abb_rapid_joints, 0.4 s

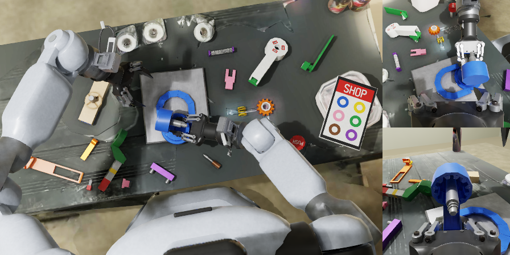R joints -62 71 0 68 -2 9 -40, 367 18 53, 35 79 -50, 91 -41 0, 30. L joints 15 -59 34 -63 -1 -6 72, 451 63 173, -23 -53 -82, -92 40 0, 81. Camera 118 1 1500, 16 -3 -99, -18 -98 0
T_ROB_R: MoveAbsJ [-62.3,70.7,-0.4,67.8,-1.9,8.8,-40.2], vmax, fine, tool0;
T_ROB_R: g_MoveTo 30.0;
T_ROB_L: MoveAbsJ [14.8,-58.9,34.2,-63.1,-1.2,-5.6,71.7], vmax, fine, tool0;
T_ROB_L: g_MoveTo 81.3;

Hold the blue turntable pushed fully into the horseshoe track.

T_ROB_R: MoveAbsJ [-57.4,72.2,-0.2,62.9,-1.2,8.8,-41.8], vmax, fine, tool0;
T_ROB_R: g_MoveTo 0.0;
T_ROB_L: g_MoveTo 80.5;
